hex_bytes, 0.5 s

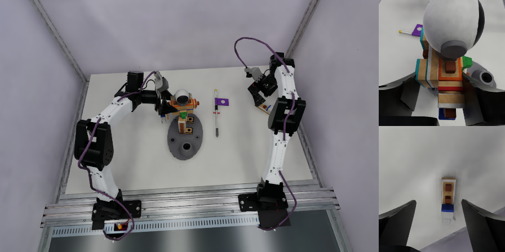R 352 898 682, -27 95 17, 66 6 75, 85. L -75 797 582, 95 28 14, 15 -4 -99, 63. Camera 974, -1 86 51, 100 1 0

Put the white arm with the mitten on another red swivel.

7F880180F7F07FD80C1CA800800800800800800C32
